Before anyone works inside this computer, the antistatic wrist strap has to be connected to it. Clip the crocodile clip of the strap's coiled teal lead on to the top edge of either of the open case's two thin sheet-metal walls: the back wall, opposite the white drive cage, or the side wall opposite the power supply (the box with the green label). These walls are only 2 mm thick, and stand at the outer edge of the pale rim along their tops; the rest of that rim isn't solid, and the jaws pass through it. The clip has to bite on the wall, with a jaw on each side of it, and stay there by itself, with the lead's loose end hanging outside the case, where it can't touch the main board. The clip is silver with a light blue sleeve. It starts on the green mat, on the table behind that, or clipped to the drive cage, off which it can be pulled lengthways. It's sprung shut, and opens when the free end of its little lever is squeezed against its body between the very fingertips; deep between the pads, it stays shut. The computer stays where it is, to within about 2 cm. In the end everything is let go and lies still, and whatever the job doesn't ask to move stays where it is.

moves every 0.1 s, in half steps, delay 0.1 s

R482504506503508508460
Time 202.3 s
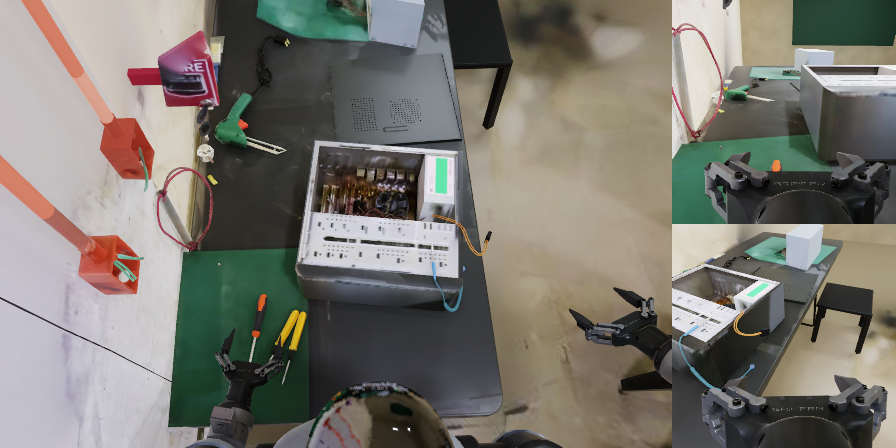C563 R624743336468558575591498540102e626705194 L458778328513527596599499487102e437723172

R467506511504514518460
R427518519498514524460e498492496
R402526529493512529460e517480510
R384536529485504528461
R387532533482504526474
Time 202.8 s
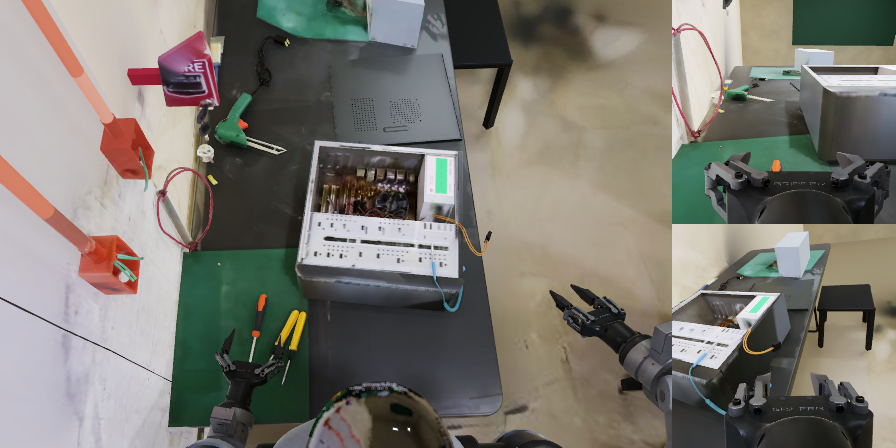C563 R610747342467554577594517528041e627705195 L458778328513527596599499487102e437723172

R385524537482502524489e561486567
R383524537480502522500e572466582
R386528531476502518500
R384522527476502518500
R388514527477504514500e564460625
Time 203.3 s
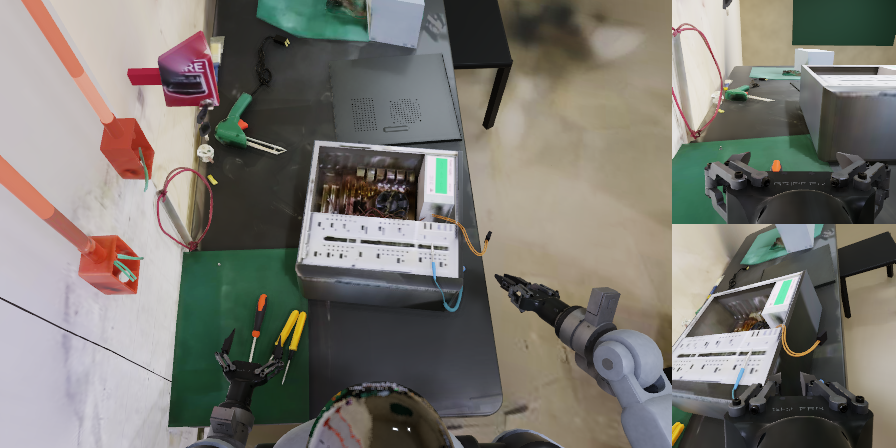C563 R586753350460559570590540518023e640703211 L458778328513527596599499487102e437723172

R392512522477506510500e557450639
R405512513476506502500
R421510509480508496500
R446510507487508491500
R464512503489504489500
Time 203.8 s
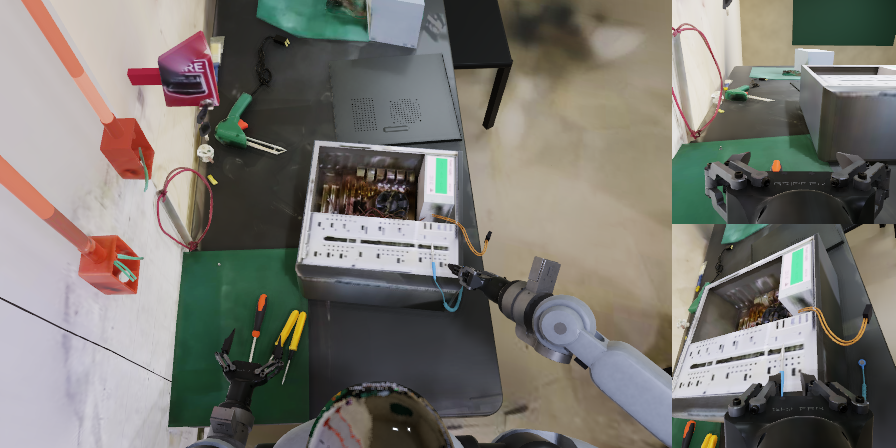C563 R561757357463571560588547498023e653694246 L458778328513527596599499487102e437723172

R482508502493502495500
R492500503
R500500500
hold
hold
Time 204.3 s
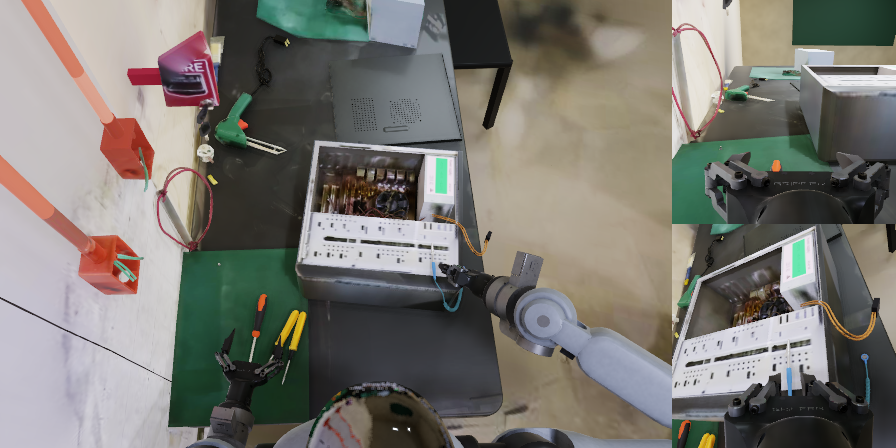C563 R558758357467574558590544495023e654691256 L458778328513527596599499487102e437723172

R498504500
R494506503
R492508501
R494510501
R494510501
R492510501
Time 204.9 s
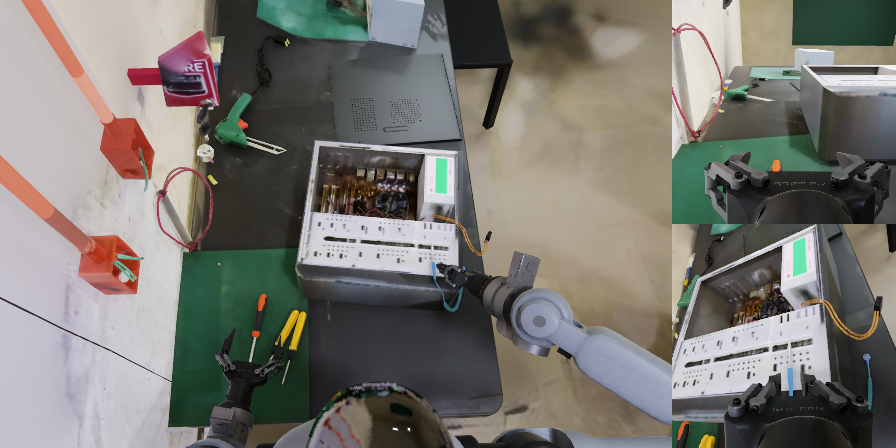C563 R557759357467574558589544495023e654690258 L458778328513527596599499487102e437723172

R492508503
R494510503
R494510503
R494510501
R492508501
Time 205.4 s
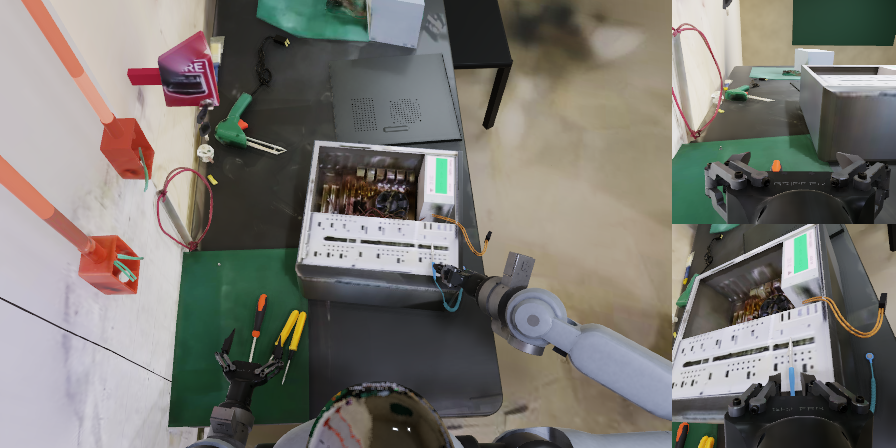C563 R555761358467574558589544495023e654690261 L458778328513527596599499487102e437723172

R492508501
R494510501
R496512500
R498510500
R498510500
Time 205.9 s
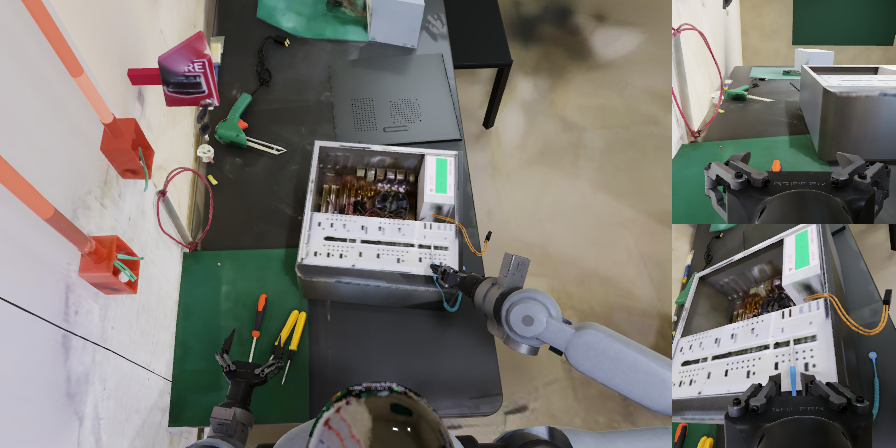C563 R554763359467574558589544495023e653689264 L458778328513527596599499487102e437723172

R498510500
R498512498
R500512500
R500512500
R500512500
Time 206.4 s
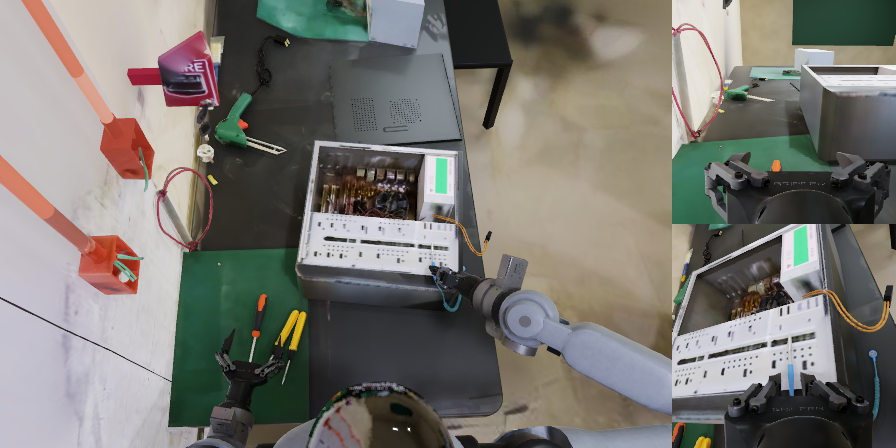C563 R554766359466574558589544495023e653689265 L458778328513527596599499487102e437723172

R500510498
R500500500500500500500
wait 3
R500502500500500500494
R500504500500500500494
R498504500500500500491
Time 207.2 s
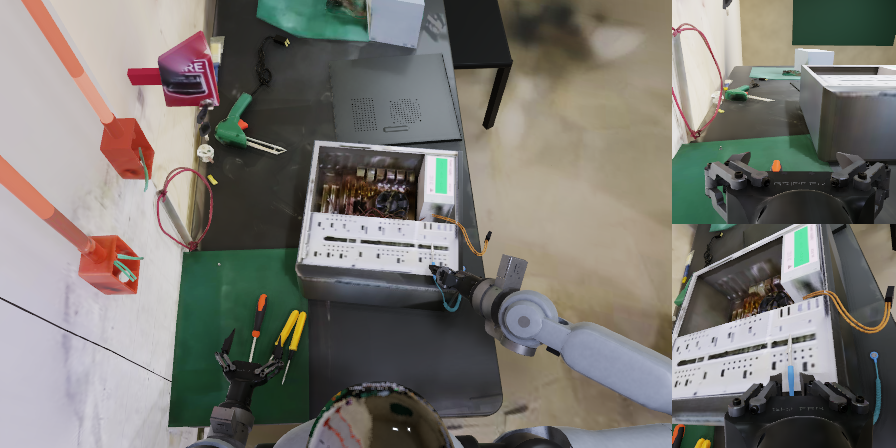C563 R554766359466574559589545495019e653689266 L458778328513527596599499487102e437723172

R498502500500500500494
R498502500500500500493
R498502500
R498502500500500500490
R498502500500500500492
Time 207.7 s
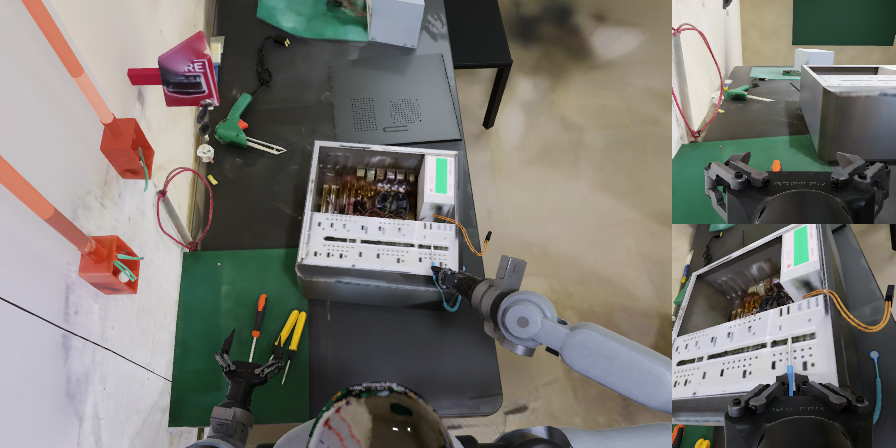C563 R554766359466574559589545495008e653689266 L458778328513527596599499487102e437723172

R498502500500500500494
R500502500500500500494
R500500498500500500494
R500500496
R501500492
R501500486
R498500484
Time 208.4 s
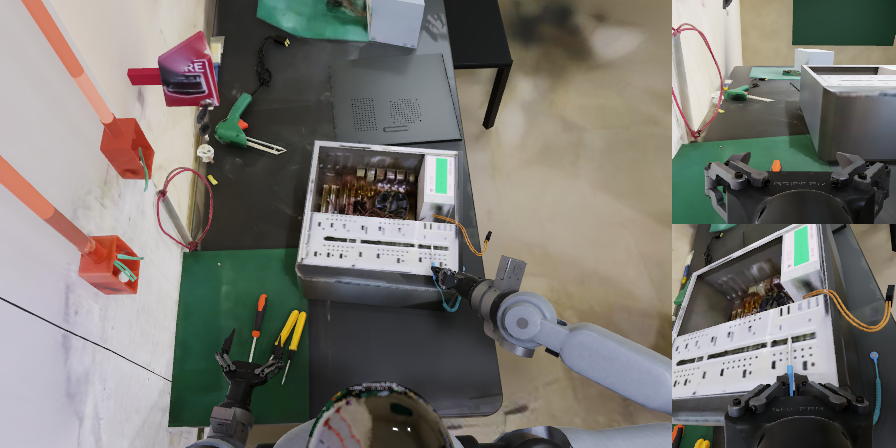C563 R554766359467573559589545495007e653689266 L458778328513527596599499487102e437723172

R498496482
R500494480
R500484478
R500476476
R500468476
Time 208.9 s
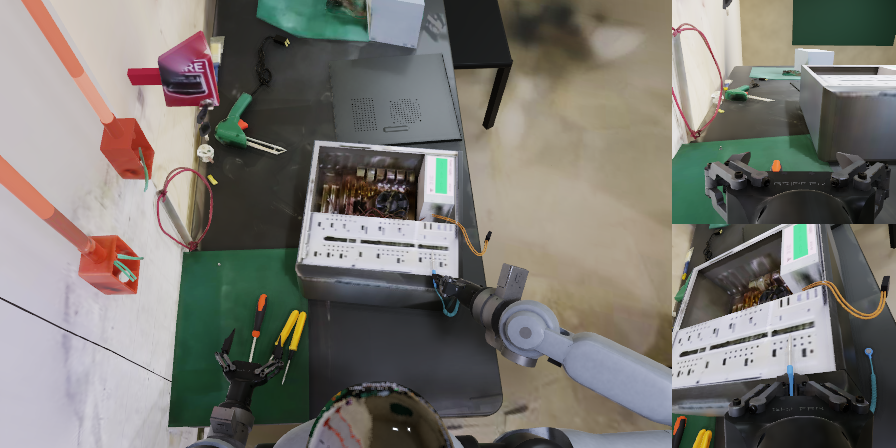C563 R554765354467574558589544495007e654690261 L458778328513527596599499487102e437723172

R500466478
R499478488
R500490498
R502496502
R502496502
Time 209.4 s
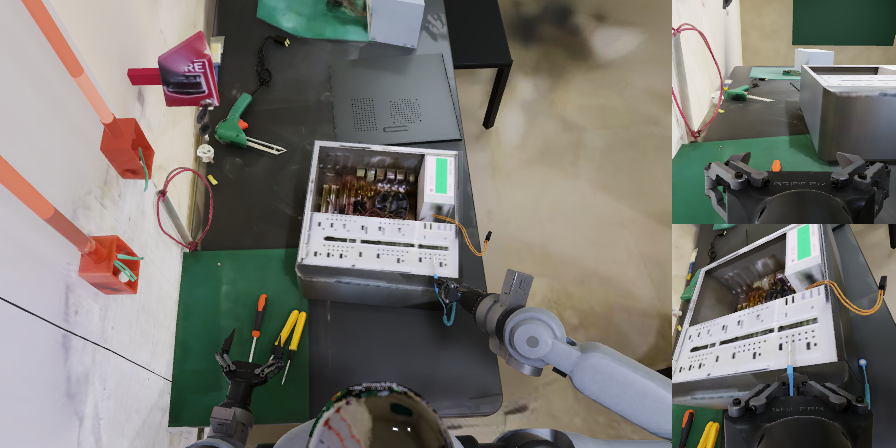C563 R553761350466574558589545495007e654691255 L458778328513527596599499487102e437723172

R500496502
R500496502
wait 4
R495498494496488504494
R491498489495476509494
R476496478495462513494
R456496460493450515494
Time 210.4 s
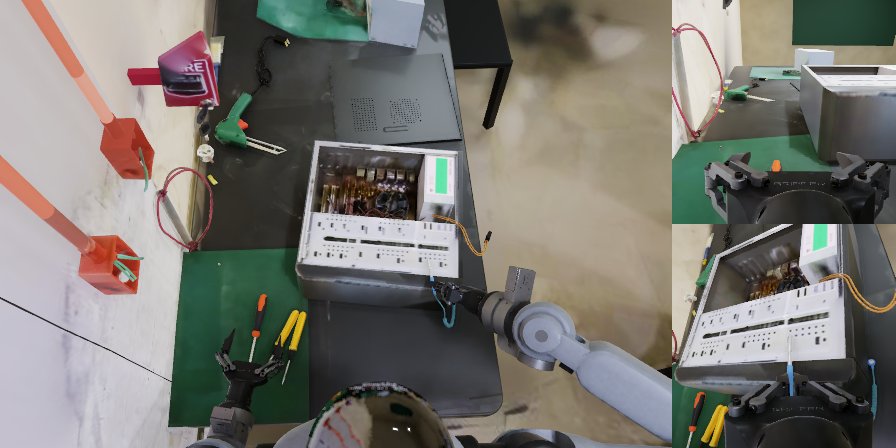C563 R550760347455573551587549507007e654692253 L458778328513527596599499487102e437723172

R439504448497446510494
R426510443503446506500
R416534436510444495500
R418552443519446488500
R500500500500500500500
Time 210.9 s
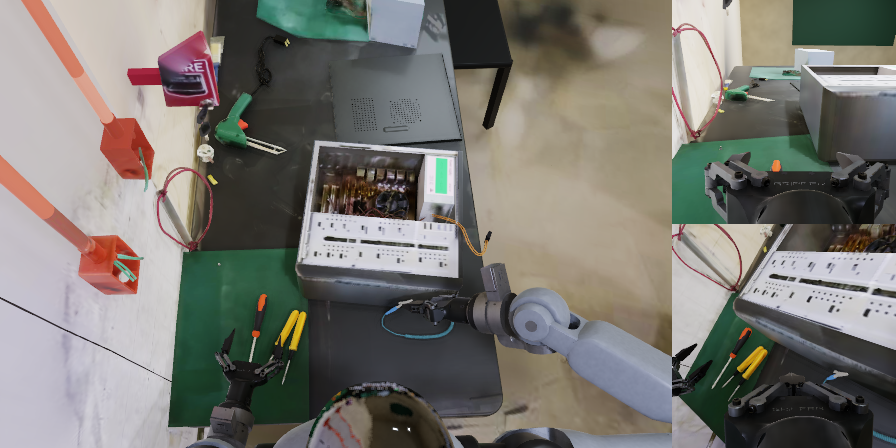C563 R532763335434570527572548550000e654690261 L458778328513527596599499487102e437723172

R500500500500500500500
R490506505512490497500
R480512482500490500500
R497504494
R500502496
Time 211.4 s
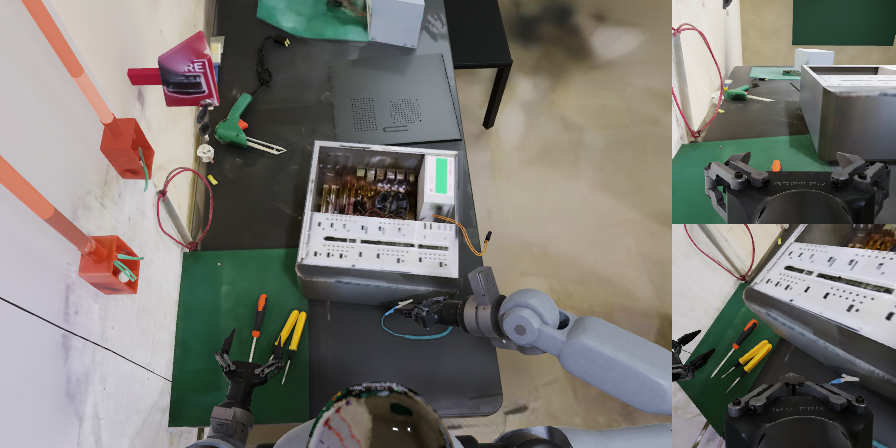C563 R530764334434570526570546555000e653689265 L458778328513527596599499487102e437723172

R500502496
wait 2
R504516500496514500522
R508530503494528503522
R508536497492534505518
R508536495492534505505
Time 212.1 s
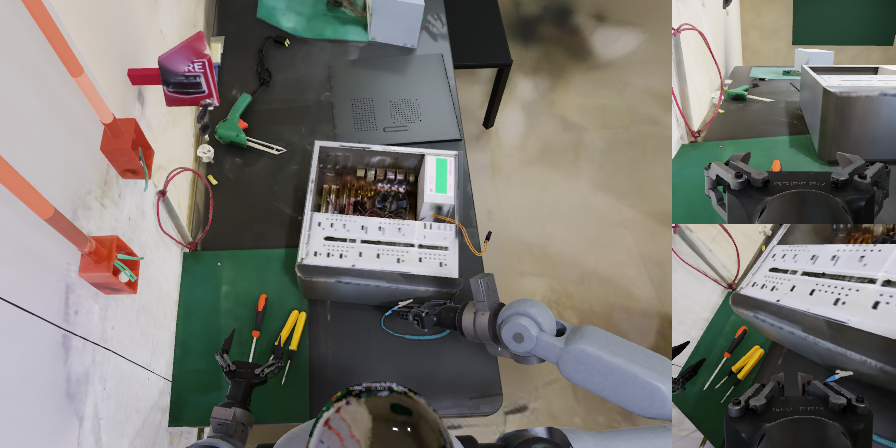C563 R531768335437570533576548544019e653689265 L458778328513527596599499487102e437723172

R505536493492532505500
R505538493492532505500
R505538493492532503500
R503538494492532503500
R501536494492530505500
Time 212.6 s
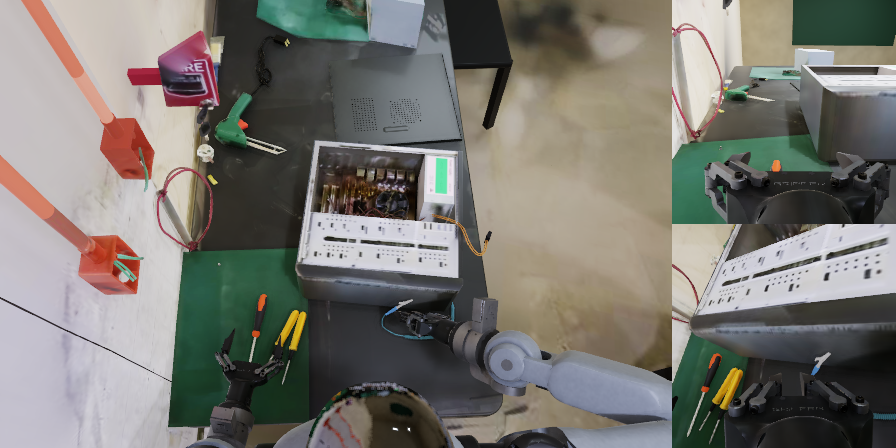C563 R534776337446570548583552518022e653690267 L458778328513527596599499487102e437723172

R501538494492530505500
R500540498494522503500e478494584
R496538496494510501500e475486581
R502530504498506498500
R500516504
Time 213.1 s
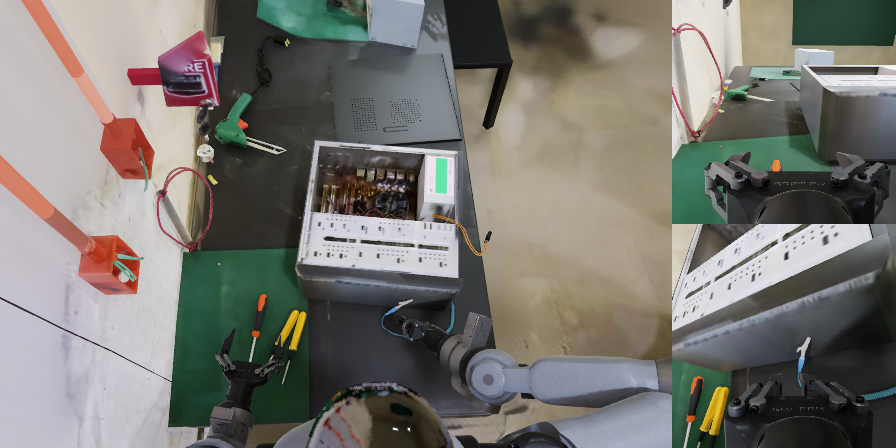C563 R535786337456571556583555495022e649691285 L458778328513527596599499487102e437723172

R500514502500502500500
R500514504500504500500e485494534
R500516504498504500500e483492538
R498512502500502500500
R501510506
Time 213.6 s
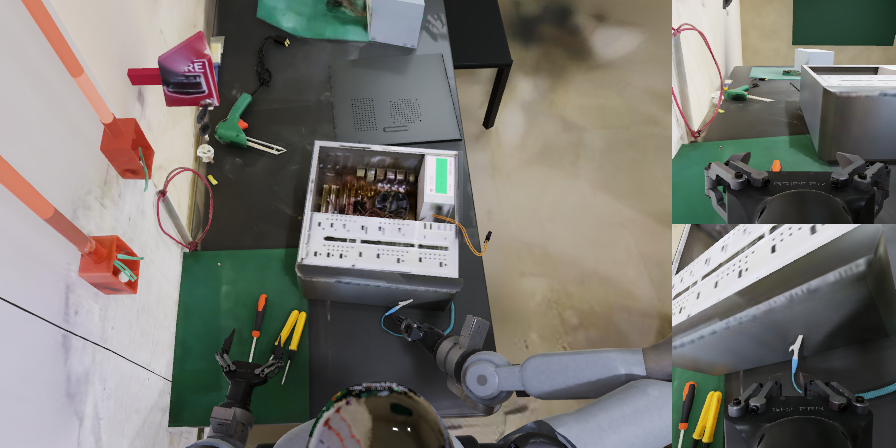C563 R535789338458571557583556492022e646690292 L458778328513527596599499487102e437723172

R498510502498502500500
R498510504498504500500
R498506504
R500506502
Re495496511
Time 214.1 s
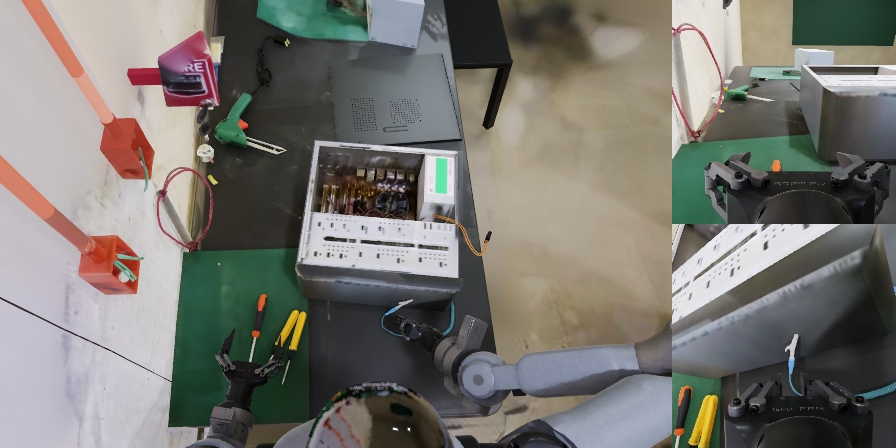C563 R535791338459571557583556490022e644691295 L458778328513527596599499487102e437723172

Re495496511
hold
hold
hold
R497504510
R496510516
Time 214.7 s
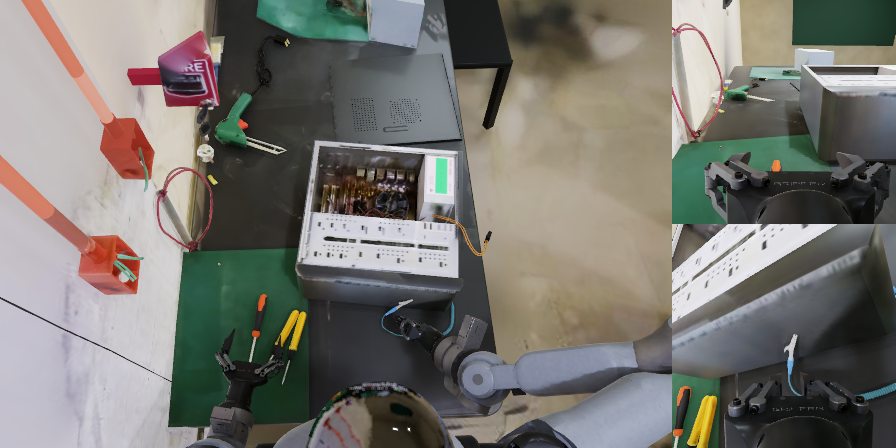C563 R535792338459571557583555490022e644691296 L458778328513527596599499487102e437723172

R495508515
R497508512
R495506513
R497506510
R497504506
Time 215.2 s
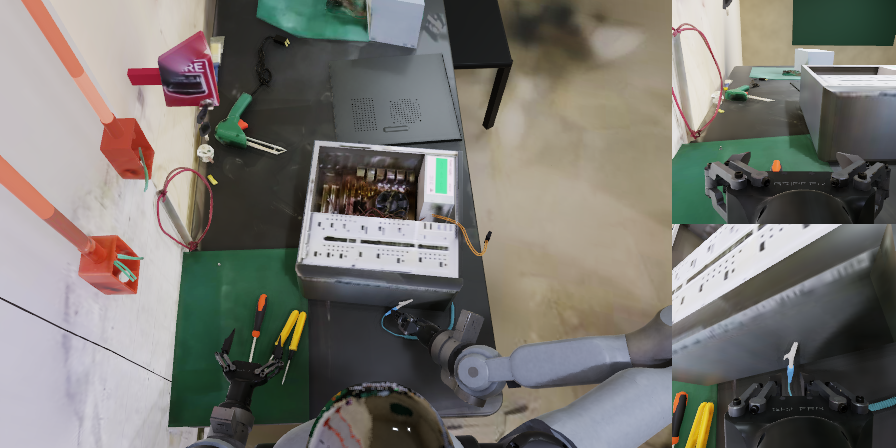C563 R534794342459571557583555490022e642692299 L458778328513527596599499487102e437723172

R497504506
R497504508
R497506508e490496517
R499506506e490496517
R498504504
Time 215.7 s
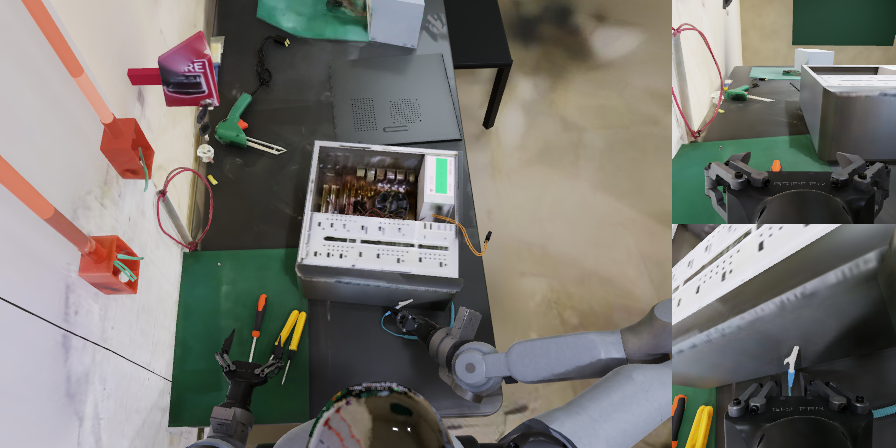C563 R534795344459571557582556489022e641692301 L458778328513527596599499487102e437723172

hold
hold
hold
hold
R500500500500502500478
R500500500500502500479
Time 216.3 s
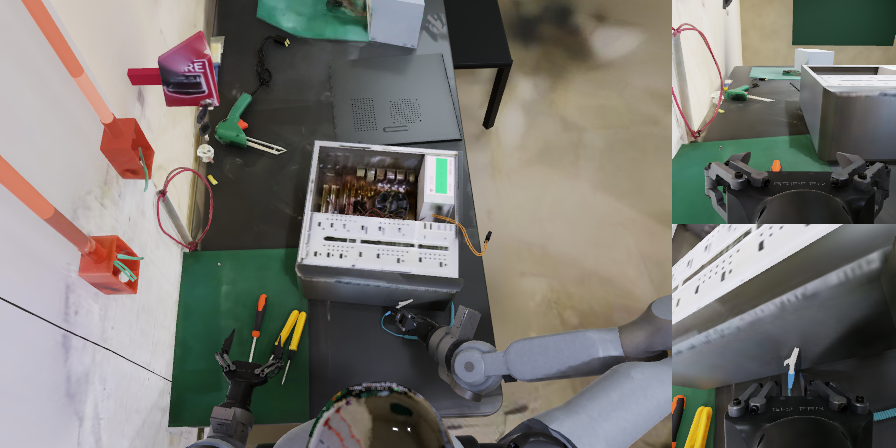C563 R534795344459571558582556489017e640691302 L458778328513527596599499487102e437723172

R500500498500500500488
R500500500500500500494
R500500500500500500494
R500500500500500500494
R499496486496492496494
R497494470489484493494
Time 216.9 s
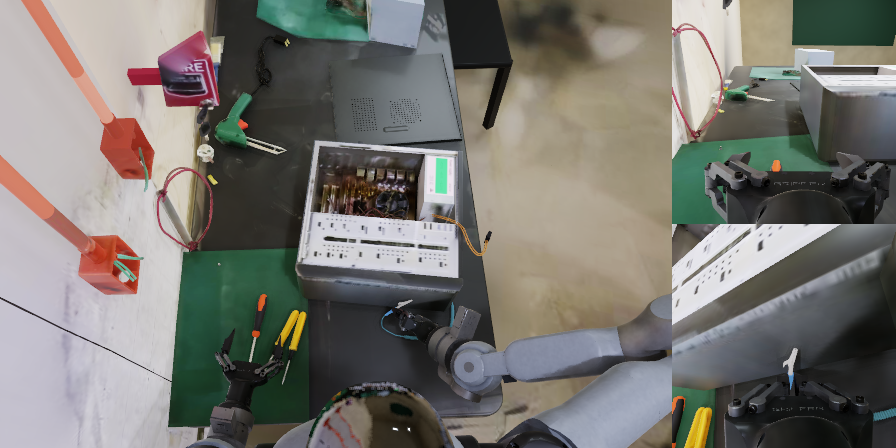C563 R533796344459572557583555490007e640691302 L458778328513527596599499487102e437723172

R501494470485482491494
R503496472485480491494
R506498477485476489494
R508502477483474488494
R509502485483474486494
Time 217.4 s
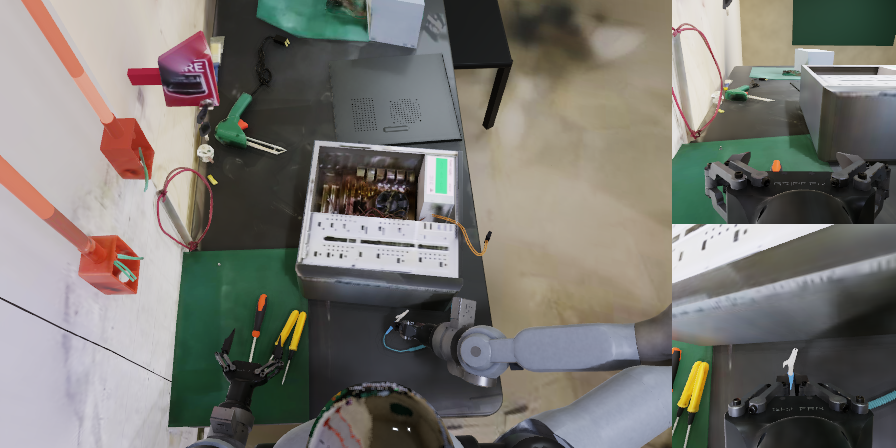C563 R533796334456582536588547500007e641683300 L458778328513527596599499487102e437723172

R508504483483474486494
R505504485485474487494
R506506483483474488494
R506506483483472486494
R507506487483472486494
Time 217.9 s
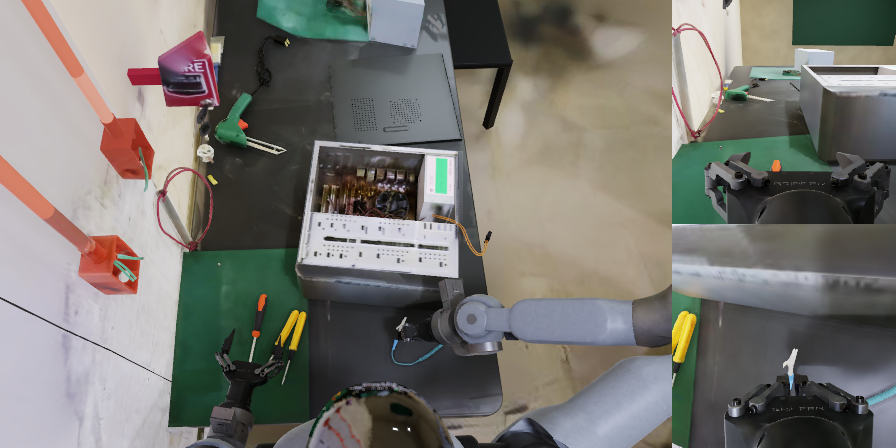C563 R535797327461592509592537515007e637676305 L458778328513527596599499487102e437723172

R507506485483472488494
R505506485483474488494
R504506484483474488494
R504508484483472488494
R501506494489484493494
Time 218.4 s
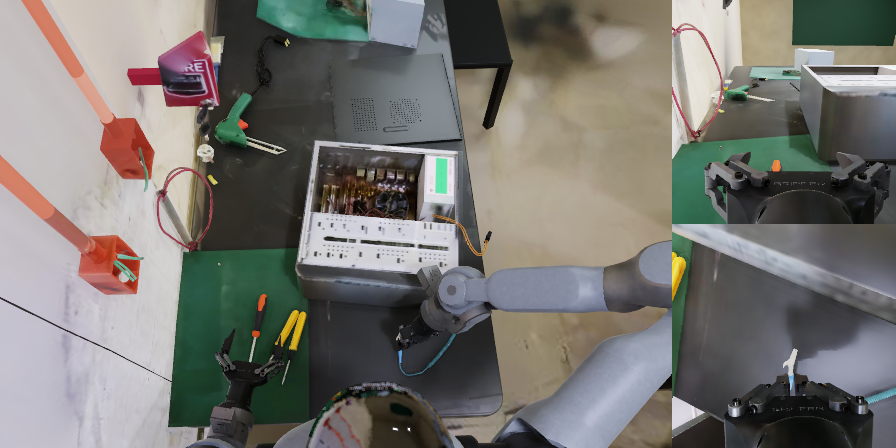C563 R536799321472595486590531531007e627671315 L458778328513527596599499487102e437723172

R500508498491488493494e449476535
R503510490489484491494e437472540
R506508497493488493494
R504510500
R502512498e473482513
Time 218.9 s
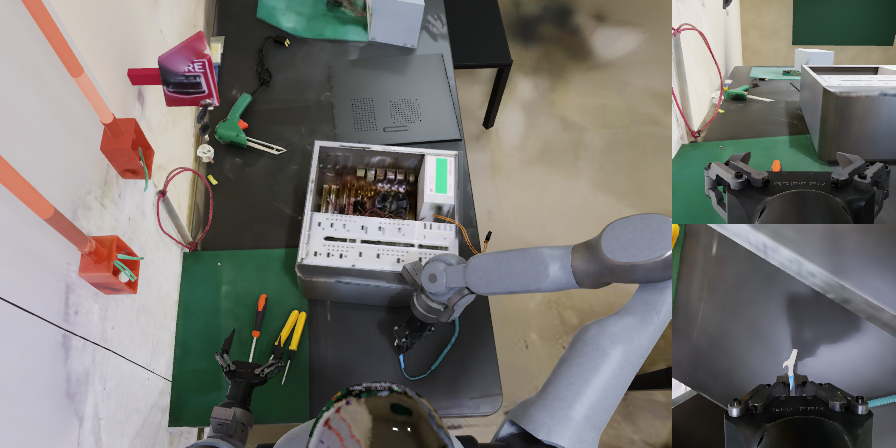C563 R536801318481594473587529540007e615666324 L458778328513527596599499487102e437723172

R502512496e467476513
R506510501
R504510502
R500512502e475488510
R500508500e469480511
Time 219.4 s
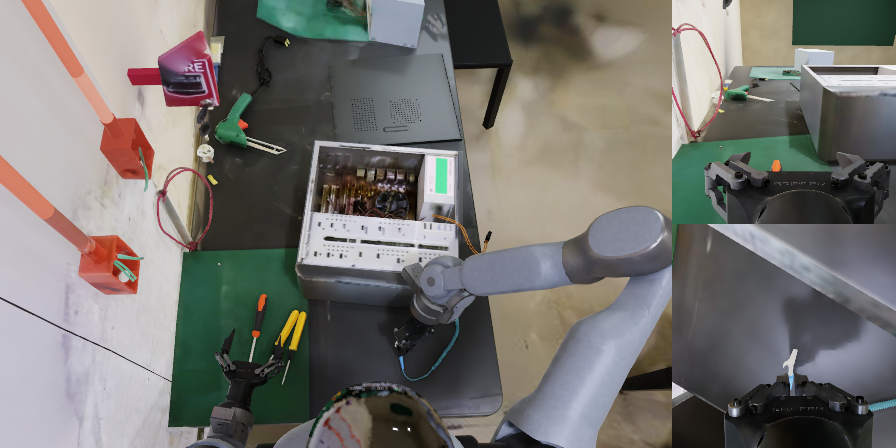C563 R536803318481594473587529540007e610664326 L458778328513527596599499487102e437723172

R504504504502498498522
R504502504502500500522
R504502502500500500518
R502500500500500500506
hold
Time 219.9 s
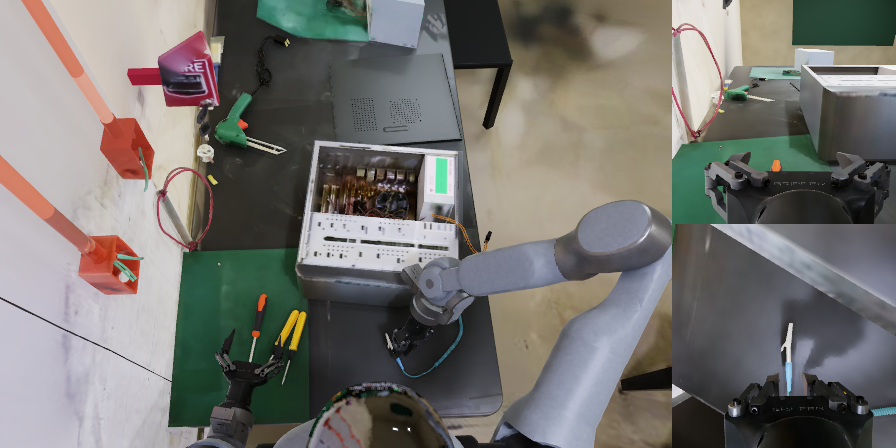C563 R536804318481594473587529541027e607662328 L458778328513527596599499487102e437723172

hold
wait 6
R496496504519506506500
R493492507536514515500
R493488491538514517500
R493490489540514516500
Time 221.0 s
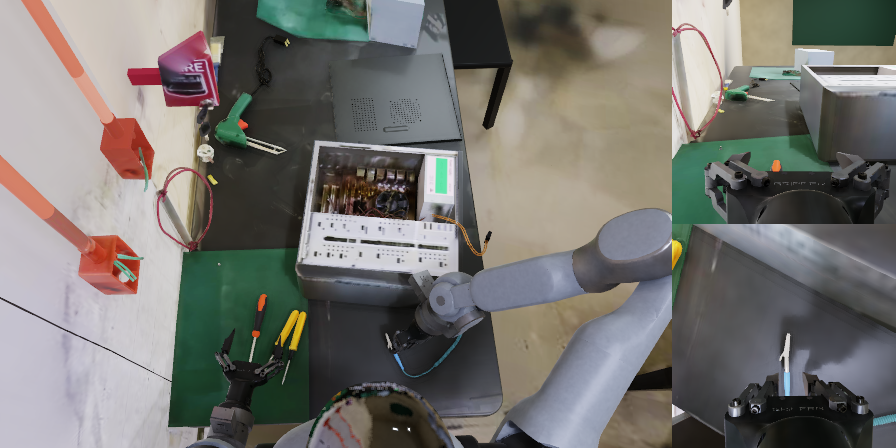C563 R536803321474596493588527540028e614663323 L458778328513527596599499487102e437723172

R493492489538514519500
R494496482536514519500
R495500486538516517500
R494502482536516517500
R494506482534514517500
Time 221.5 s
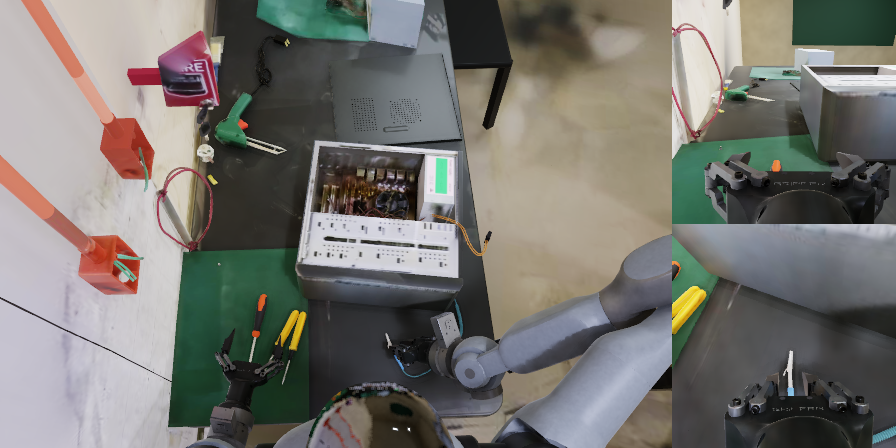C563 R534800324460585536588525539028e625673317 L458778328513527596599499487102e437723172

R497512484534514515500e514628499
R498514482517508508500e517590490
R507516485500506502500
hold
hold
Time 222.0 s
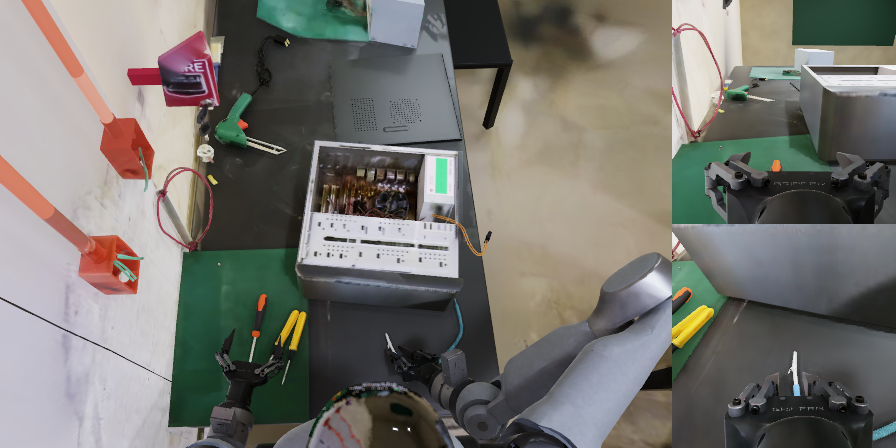C563 R533801322457572554589525537028e627691318 L458778328513527596599499487102e437723172

hold
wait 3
R498504502
R496506502
R494508505e520520480
R494506503e526520473
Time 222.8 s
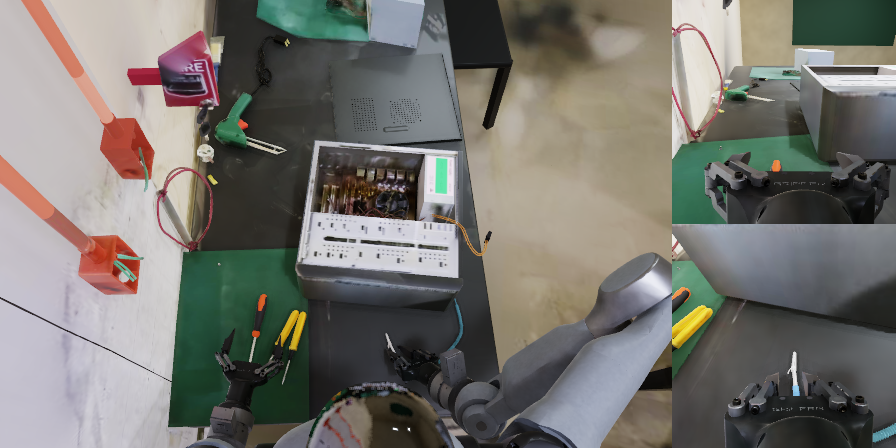C563 R532802322457572554589525538028e627692318 L458778328513527596599499487102e437723172

R499506506
R496508504
R496508504
R496506500
R496506500e505510493
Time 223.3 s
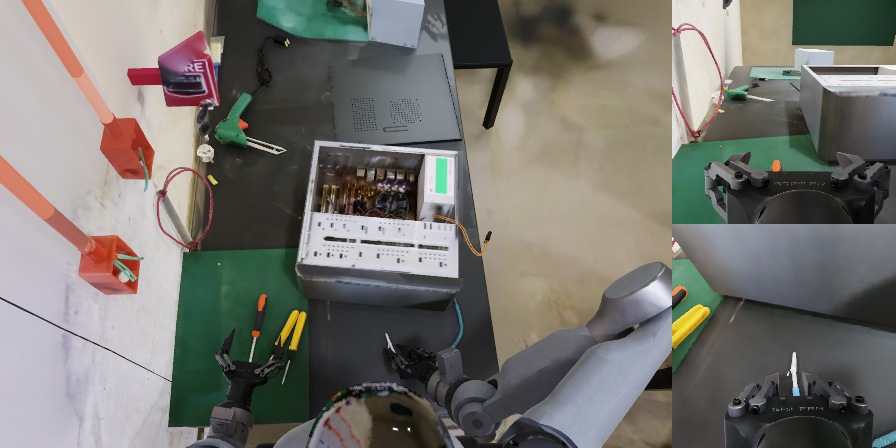C563 R532804324457572554589525537028e630695315 L458778328513527596599499487102e437723172

R496508500e505510493
R500508502
R500508500
R500510498
R500500500
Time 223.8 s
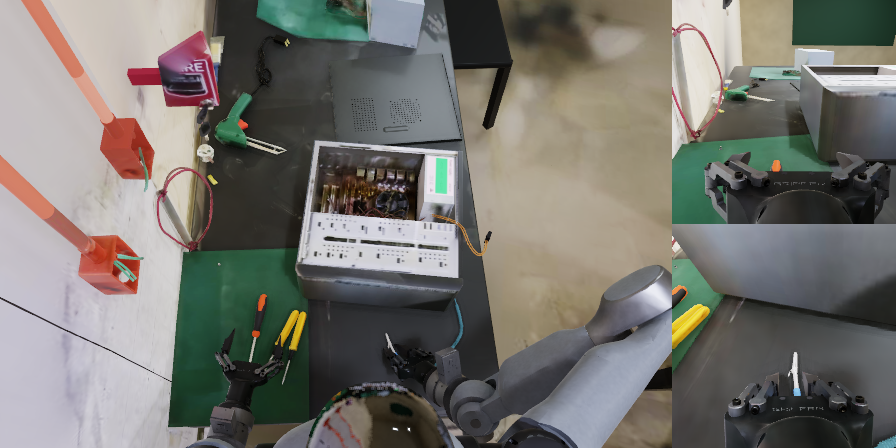C563 R531805324457572555589525537028e630697315 L458778328513527596599499487102e437723172

R500500500500500500500
hold
hold
hold
hold
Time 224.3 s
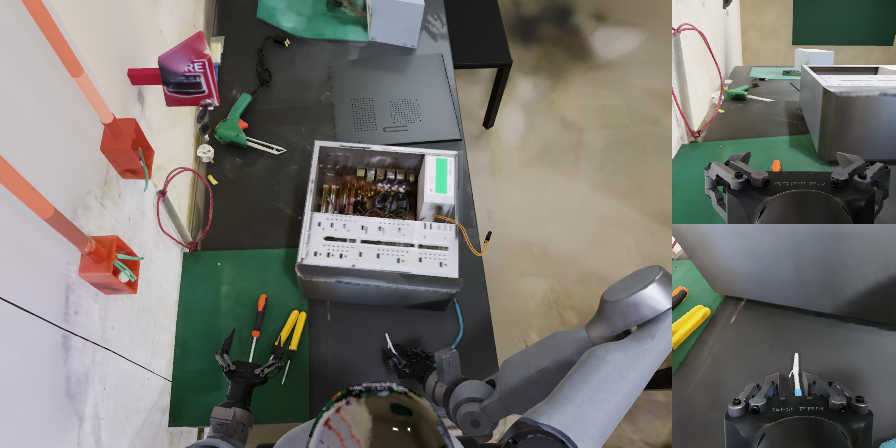C563 R531805324456572555589526537028e630697315 L458778328513527596599499487102e437723172

R504502500
R508502499
R508502499500500500472
R506504501500500500472
R500500502500500500483
R500500502500500500493
R500500500500500500493
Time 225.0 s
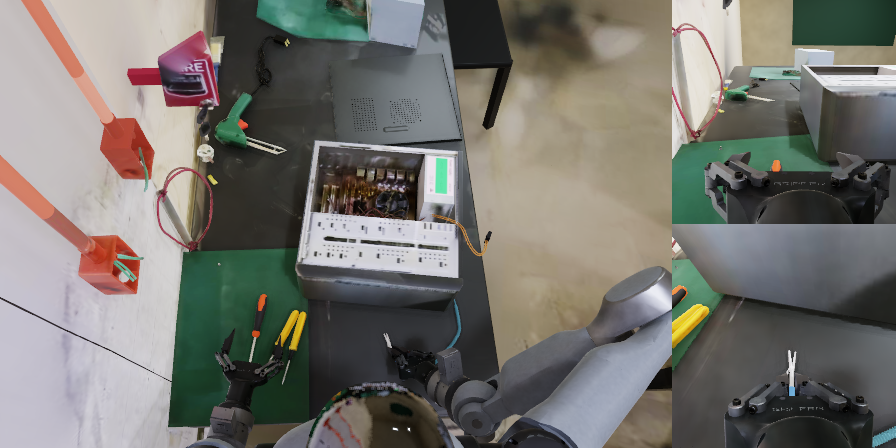C563 R531806324456572555589526537008e630697314 L458778328513527596599499487102e437723172

R500500500500500500493
R500490502
R498480504
R494462505
R490448505
R486450499502476498493
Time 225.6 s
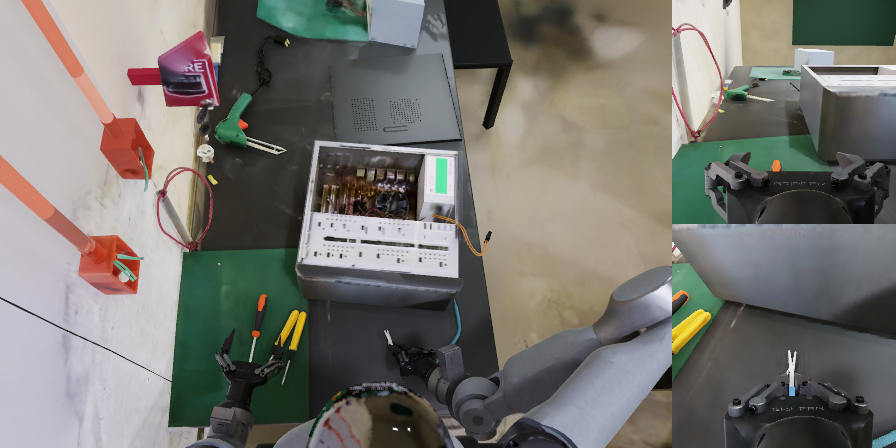C563 R531801325457572554589525537008e632692313 L458778328513527596599499487102e437723172

R484458496504450496493
R486454501506444495493e527402449
R484448505508444495493e518410454
R474438504508444497493
R470434503508444495493
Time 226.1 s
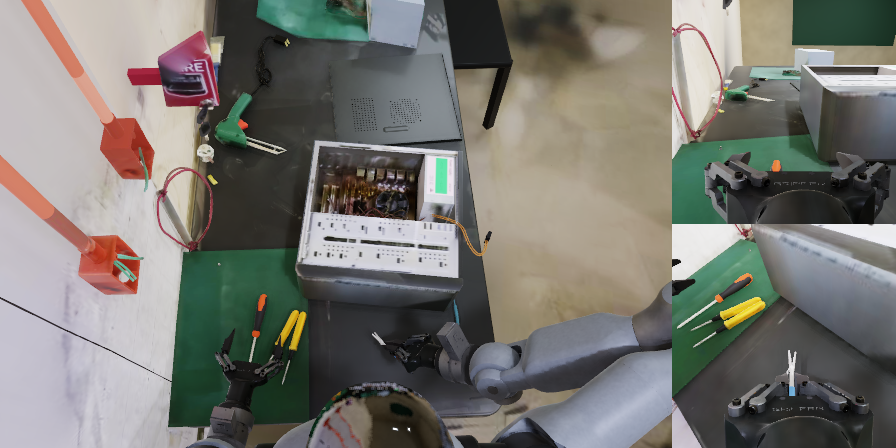C563 R525789322439573531564522574008e636671305 L458778328513527596599499487102e437723172

R464426497510442497493
R457420496510442497493e470428497
R451416495510442497493
R445410495512440501493
R443410493512440501493
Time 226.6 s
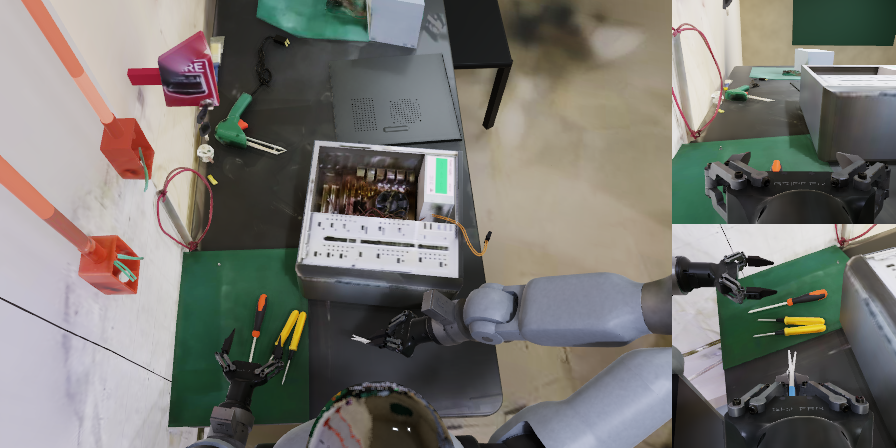C563 R514770319432573500517517597008e628652304 L458778328513527596599499487102e437723172

R439412494512442501493
R433412492516442500493e440458526
R429408489516440502493e436466528
R420406487515440507493
R426420499518442504493
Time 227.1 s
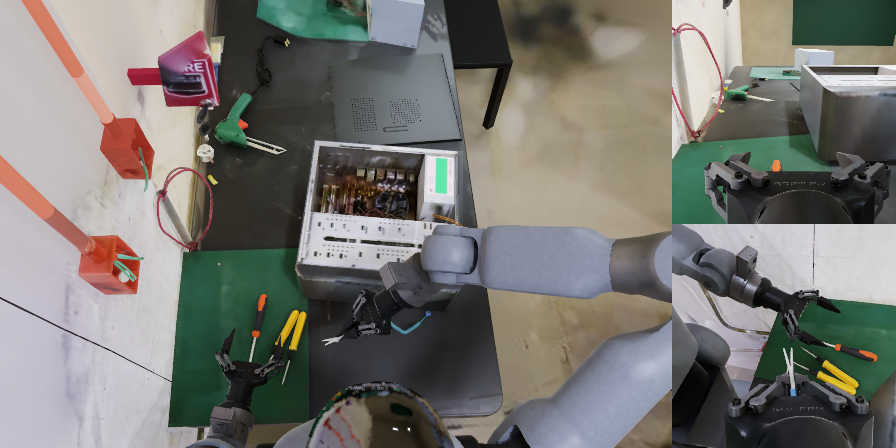C563 R498747314439574472464506593008e612640310 L458778328513527596599499487102e437723172

R428428503521444506493
R426434507523444506493
R429446517525446506493
R430456523527446508493e421506538
R435472538529450507493e428520541
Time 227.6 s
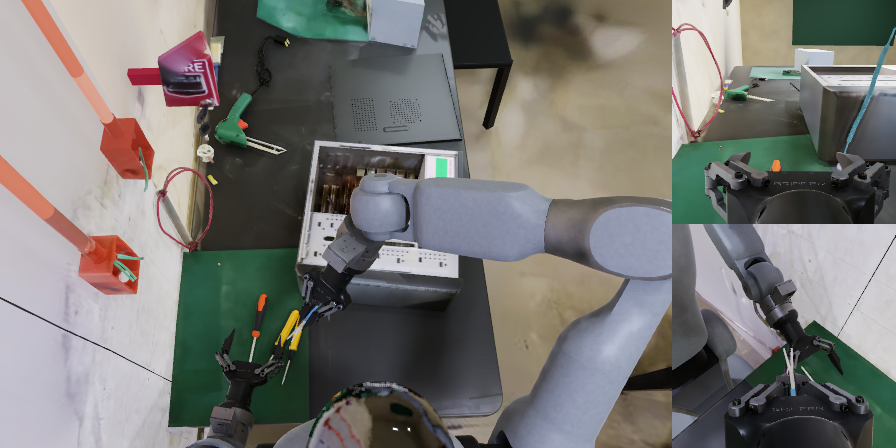C563 R481731315454579459423488563008e590633317 L458778328513527596599499487102e437723172

R436482548529452507493
R448500569535454507493
R456514587539456506493
R471526595535466505493e461544538
R479534600534472503493e480556542
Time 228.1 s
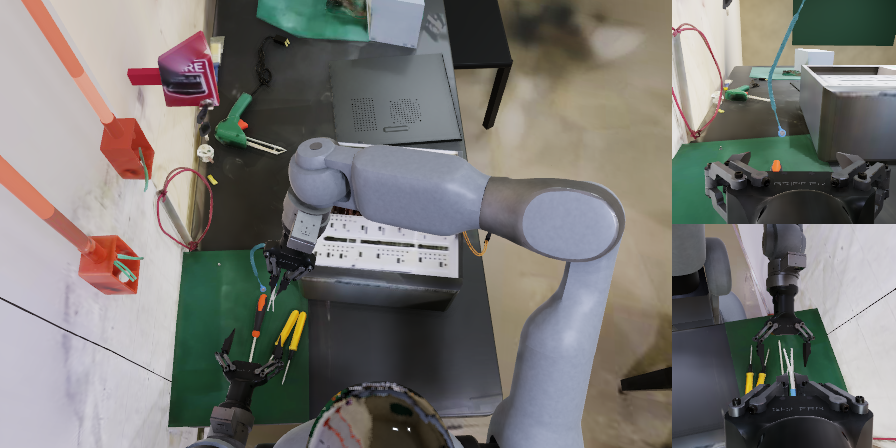C563 R469730332466589469406471518008e574637325 L458778328513527596599499487102e437723172

R489536597530478503493
R493534595528482501493
R501536600528486501493e497548528
R508538604530488499493e507560531
R507534598526490500494
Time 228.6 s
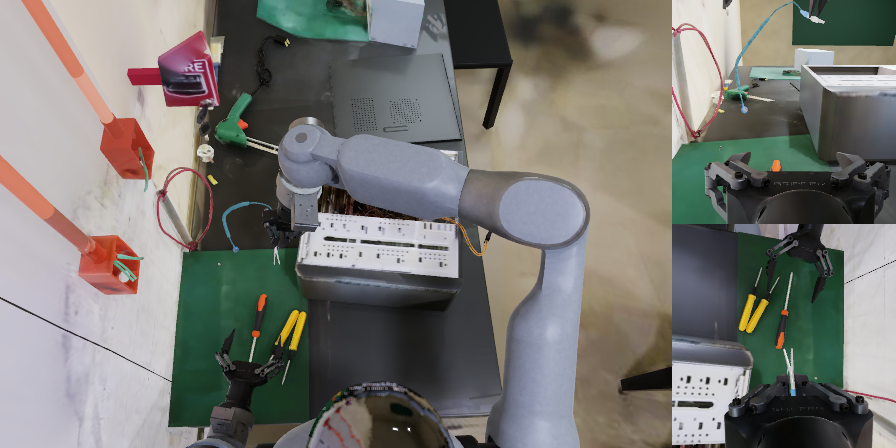C563 R468740360470595491405469491008e570648332 L458778328513527596599499487102e437723172

R507530598526492500494
R514530603530496497493e506540518
R518532601530498497494e508546519
R515528599530500497494
R520524603534502497494
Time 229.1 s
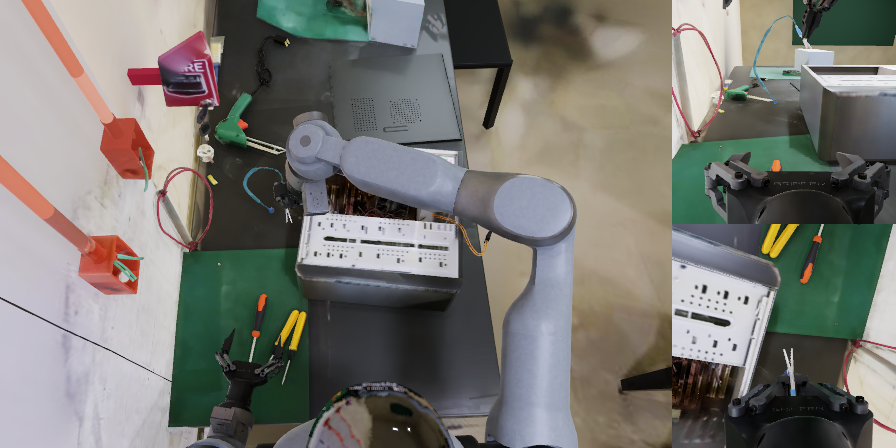C563 R472747387472595516406476478008e571658337 L458778328513527596599499487102e437723172

R522524602538504494494e501530510
R525526598539506492494e499536512
R522522584541510492494
R523520576545514492494
R514520545539512492494
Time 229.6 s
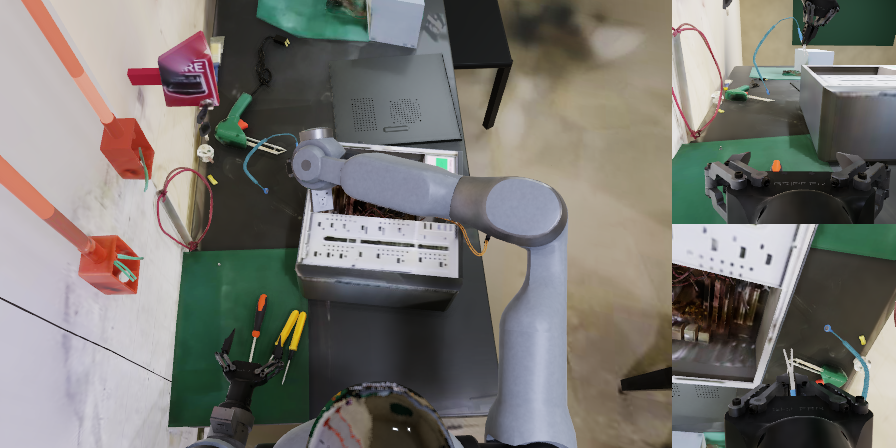C563 R478751416480582554403490479008e571664339 L458778328513527596599499487102e437723172

R510522519531510491494e489540511
R505514506524506494494e495546513
R495516492514506499494
R497506494508504499494
R495506494
